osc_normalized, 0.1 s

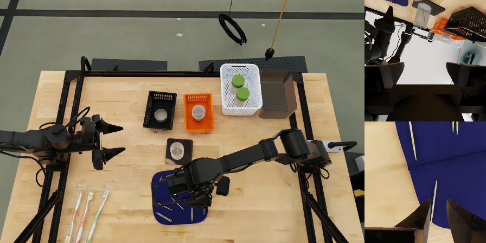R -93 -57 37, 6 -2 -100, 17 99 -1, 15. L 29 206 160, 18 -97 -17, 93 23 -28, 80. Camera -273 -2 1023, 39 1 -92, 1 -100 -1

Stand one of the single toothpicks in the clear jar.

[-0.001, 0.004, -0.017, -0.001, 0.032, -0.028, 0.61, 0.000, 0.000, 0.000, 0.000, 0.000, 0.000, -1.00]
